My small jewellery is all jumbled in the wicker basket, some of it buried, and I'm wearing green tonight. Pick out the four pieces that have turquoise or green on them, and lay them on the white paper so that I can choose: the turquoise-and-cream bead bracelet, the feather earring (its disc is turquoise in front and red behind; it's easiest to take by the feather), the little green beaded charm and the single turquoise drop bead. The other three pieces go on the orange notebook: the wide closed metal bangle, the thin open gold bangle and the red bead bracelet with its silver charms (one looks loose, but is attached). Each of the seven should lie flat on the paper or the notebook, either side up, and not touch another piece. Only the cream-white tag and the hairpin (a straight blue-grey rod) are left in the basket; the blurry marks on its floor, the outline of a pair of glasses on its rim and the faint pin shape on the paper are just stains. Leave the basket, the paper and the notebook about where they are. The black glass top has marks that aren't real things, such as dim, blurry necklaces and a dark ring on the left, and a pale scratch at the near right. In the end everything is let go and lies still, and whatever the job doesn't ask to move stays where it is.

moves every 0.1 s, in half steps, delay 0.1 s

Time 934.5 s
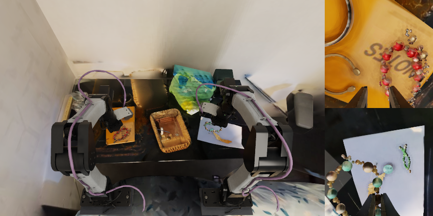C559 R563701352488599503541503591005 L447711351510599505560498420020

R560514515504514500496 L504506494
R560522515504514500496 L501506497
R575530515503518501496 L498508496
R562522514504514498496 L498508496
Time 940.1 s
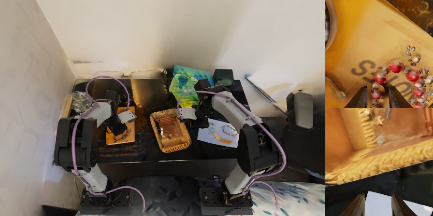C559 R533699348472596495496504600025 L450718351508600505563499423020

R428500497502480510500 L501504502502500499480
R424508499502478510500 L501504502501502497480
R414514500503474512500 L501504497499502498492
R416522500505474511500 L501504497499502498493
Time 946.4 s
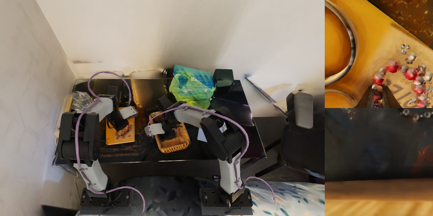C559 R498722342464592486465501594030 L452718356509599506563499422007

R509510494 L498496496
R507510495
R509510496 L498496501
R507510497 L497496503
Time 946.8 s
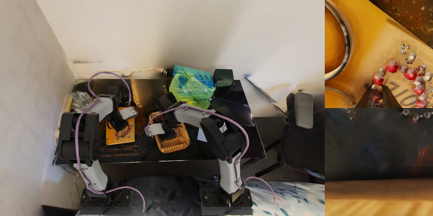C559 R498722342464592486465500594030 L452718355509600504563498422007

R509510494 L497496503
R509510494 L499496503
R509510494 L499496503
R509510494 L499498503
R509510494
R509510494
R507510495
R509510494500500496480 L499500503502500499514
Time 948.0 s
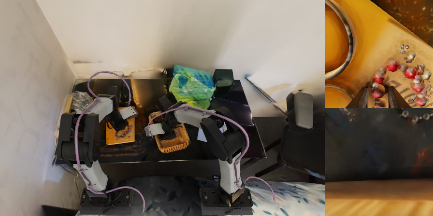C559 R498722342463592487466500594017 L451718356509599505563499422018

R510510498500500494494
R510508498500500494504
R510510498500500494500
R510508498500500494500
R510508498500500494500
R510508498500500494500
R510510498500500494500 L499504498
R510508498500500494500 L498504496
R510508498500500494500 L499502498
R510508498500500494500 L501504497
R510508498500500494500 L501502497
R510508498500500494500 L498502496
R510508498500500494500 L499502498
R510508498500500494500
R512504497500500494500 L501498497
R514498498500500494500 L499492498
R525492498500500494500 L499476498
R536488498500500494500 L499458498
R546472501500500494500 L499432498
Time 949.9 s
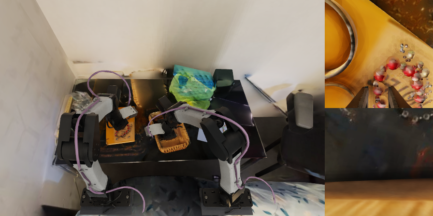C559 R498722342463592487466500594017 L451716356508600504563498422018

R553454498500500494500 L498410496
R553422502 L500398494
R543392506 L500398489
R532388509505496502500 L499428481
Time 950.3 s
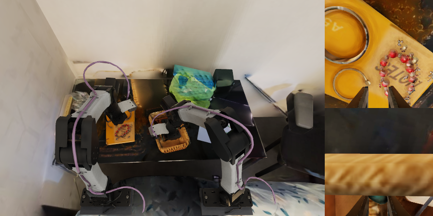C559 R504719341467593484467504594017 L451704358509599506563499422018

R522396513508496503500 L498456479
R521418509505496502500 L498474479
R519432503 L500478485
R516436507 L500478494
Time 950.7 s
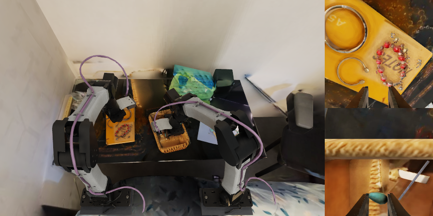C559 R507709341467593484466504594017 L451698356508600503563497422018

R512438508506498504500 L500478496
R509438511508498503500 L499480498
R509438511509498505500 L500482500506500500500
R510438513509498505500 L500482500506500500500
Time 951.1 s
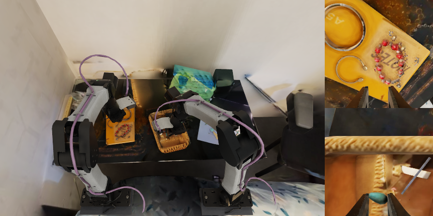C559 R508706341468593483466506594017 L451698356508600503563497422018

R512438513509498505500 L500482500506500500500
R510444513509498505500 L500482500506500500500
R507450512510498504500 L500486500
R506454510510498504500 L500492500
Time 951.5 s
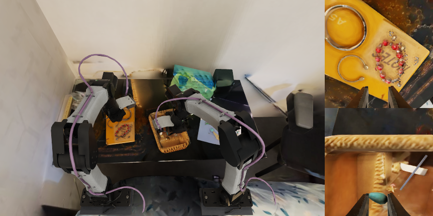C559 R509704341468593482466506594017 L451696356509600504563498422018

R505454511510498504500
R505454511510498504500
R505456511510498504500
R505462511509500505500
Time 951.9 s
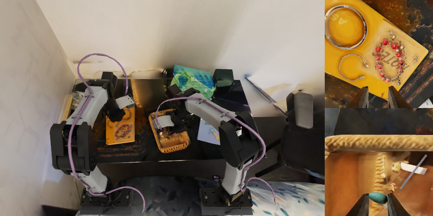C559 R509702341468593483465505594017 L451695356509599505563499422018

R503478507506500504500
R503494503
hold
hold
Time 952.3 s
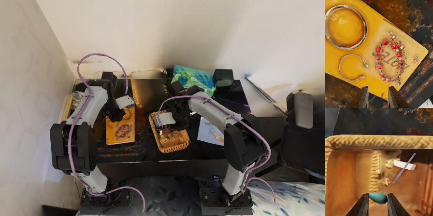C559 R509698343466593487465501594017 L451695356509599505563499422018

hold
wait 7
R516502502500502500500
R532502504500504500500
R558500505500506500500
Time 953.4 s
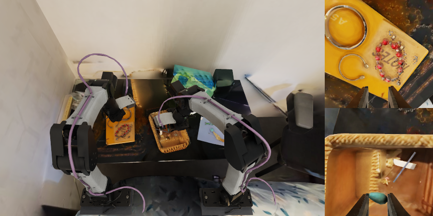C559 R510698343466593487466501594017 L451695356509599505563499422018

R578498501500508500500
R584492498500506500500
R585492498500504500500
R586498493498502501500
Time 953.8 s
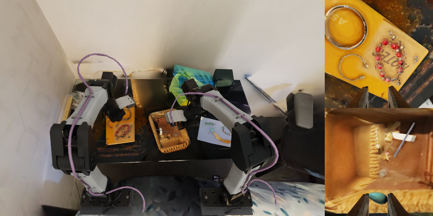C559 R522698346465593490473500596017 L451695356509599505563499422018

R589504490496502500500
R560504484
R554514485498500501500
R559524485498500501500
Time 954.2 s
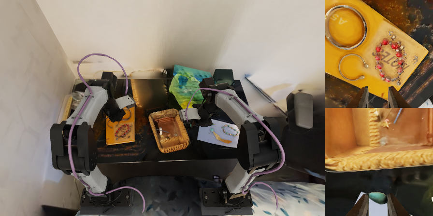C559 R536699348465593492478500598017 L451695356509599505563499422018

R571534489498504501500
R553524498
R545534499503500501500
R543546500503500501500
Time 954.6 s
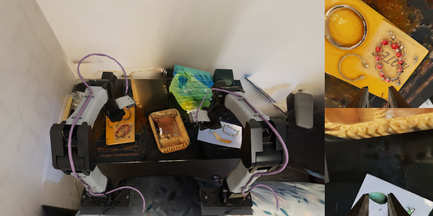C559 R546703348464593492483502598017 L451695356509600505563499422018

R550558497501502502500
R542548498
R525552498
R512552497
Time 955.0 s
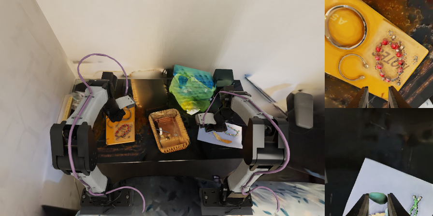C559 R554709348464593495486500599017 L451695356509599505563499422018

R507556495
R506552493496498502500
R507544495
R506534493
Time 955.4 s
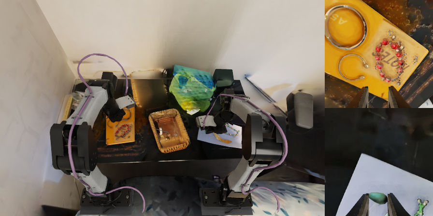C559 R555715349464593494484500599017 L451695356509599505563499422018

R501530493
R500530489
R497532488
R498534486494500500500
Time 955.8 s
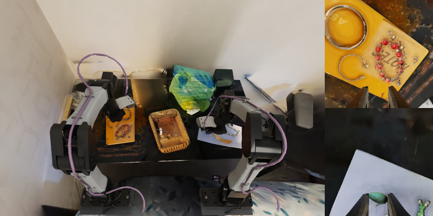C559 R556718350464593496484499599017 L451695356509599505563499422018

R497530486
R498524486
R497518486
R498516486494500500500
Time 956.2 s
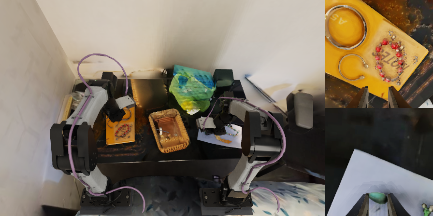C559 R556720350464593496484498599017 L451695356509599505563499422018

R498516484494500500500
R498516484492500501500
R498514486494500500500
R498508490
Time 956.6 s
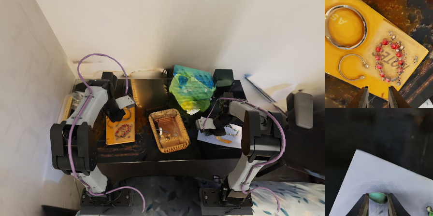C559 R556722349463593494484500599017 L451695356509599505563499422018

R498502494
hold
hold
hold
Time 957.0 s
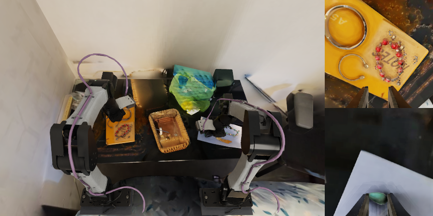C559 R556722348463593493484501599017 L451695356509599505563499422018

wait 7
R501498502500500500514
R501498502500500500511
R501498502500500500507
hold
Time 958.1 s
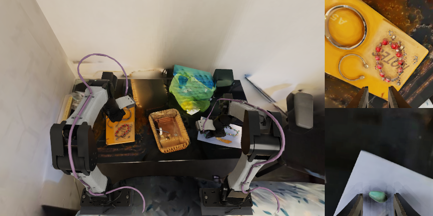C559 R556722348463593493484501599029 L451695356509599505563499422018

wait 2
R501492502
R499486503
R500464500
R498444496
R500412494
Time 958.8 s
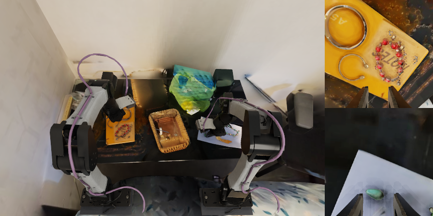C559 R556720349463593493484501599029 L451695356509599505563499422018

R499390492
R499384487
R498390479494500500500
R499420472489500500500
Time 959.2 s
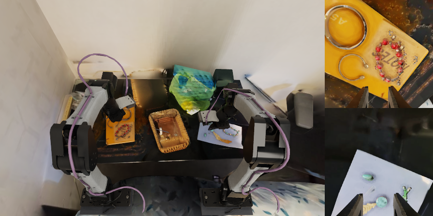C559 R556704352464593497484497599029 L451695356509599505563499422018

R499442470489500500500
R499468472489500500500
R500482478492500501500
R500488485
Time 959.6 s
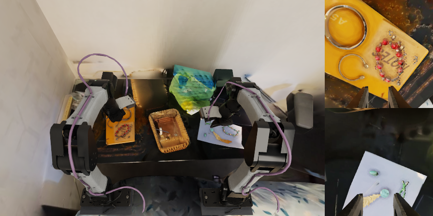C559 R556696350463593494484500599029 L451695356509599505563499422018

R499490492
R498490494
R498490496
R498490496
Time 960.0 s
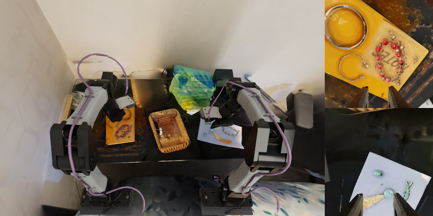C559 R556696348463593492484502599029 L451695356509599505563499422018

R499492498
R499496498
hold
hold
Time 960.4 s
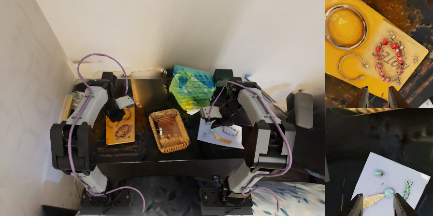C559 R556695348463593493484501599029 L451695356509599505563499422018

hold
hold
hold
hold
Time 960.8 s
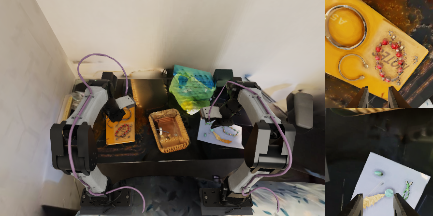C559 R556695348463593493484501599029 L451695356509599505563499422018

hold
hold
hold
hold
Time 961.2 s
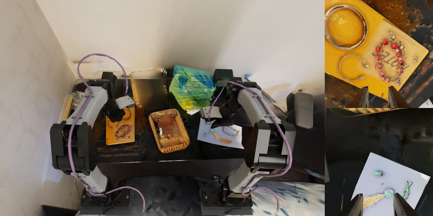C559 R556695348463593493484501599029 L451695356509599505563499422018

hold
hold
hold
hold
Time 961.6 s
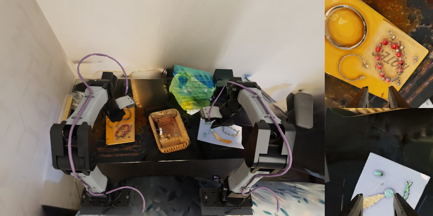C559 R556695348463593493484501599029 L451695356509599505563499422018

done
